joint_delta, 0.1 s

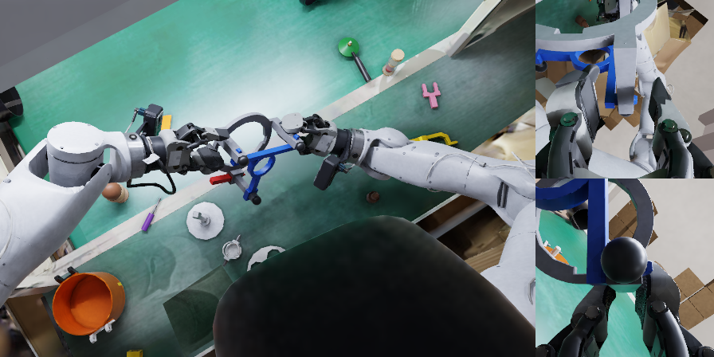R joints -45 -38 9 -80 -75 24 -53, 433 -111 205, 49 83 27, 45 -50 74, 17. L joints -17 -47 26 -91 -95 18 -42, 418 22 302, -8 -86 -51, 46 -48 74, 41. Camera 192 19 1037, 18 -7 -98, -37 -93 0

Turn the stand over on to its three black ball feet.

R500500500500500500500486 L504495500501499498506502
